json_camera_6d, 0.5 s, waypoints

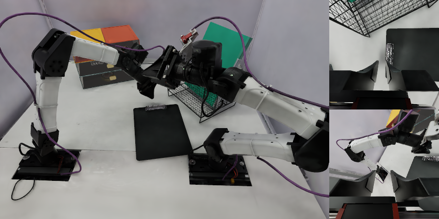R -43 -111 651, -79 -30 54, 48 25 84, 50. L -58 -73 956, 65 48 60, 17 68 -72, 23. Camera 637, 0 -76 -65
{"right": {"position": [-0.043, -0.111, 0.651], "rotation": [0.391, -0.919, 0.054, 0.475, 0.252, 0.843], "gripper": 0.050}, "left": {"position": [-0.058, -0.073, 0.956], "rotation": [0.746, -0.562, -0.358, 0.166, 0.677, -0.717], "gripper": 0.023}}

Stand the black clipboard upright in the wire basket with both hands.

{"right": {"position": [-0.043, -0.111, 0.652], "rotation": [0.391, -0.919, 0.055, 0.475, 0.252, 0.843], "gripper": 0.049}, "left": {"position": [-0.070, -0.055, 0.956], "rotation": [0.777, -0.550, -0.306, 0.163, 0.645, -0.746], "gripper": 0.022}}
